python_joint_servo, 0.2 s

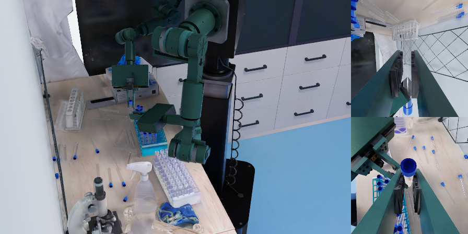R joints -56 108 55 -53 41 66 -58, 302 182 230, -16 63 -76, 97 25 0, 11. L joints 93 74 -11 -82 81 71 67, 289 193 186, 91 -31 -28, 32 95 -1, 11. Torso joints 61. Base. Head 11 65. Camera -226 1655 1352, 18 -77 -61, -97 -22 0
right.servo_j([-0.975, 1.882, 0.953, -0.933, 0.712, 1.148, -1.006])
right.gripper.move(0.011)
left.servo_j([1.627, 1.287, -0.191, -1.433, 1.413, 1.240, 1.178])
left.gripper.move(0.011)
torso.move(0.061)
base.move(0.000, 0.000, 0.000)
head.move(0.200, 1.127)

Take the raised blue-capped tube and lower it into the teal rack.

right.gripper.move(0.003)
left.gripper.move(0.000)
head.move(0.200, 1.126)
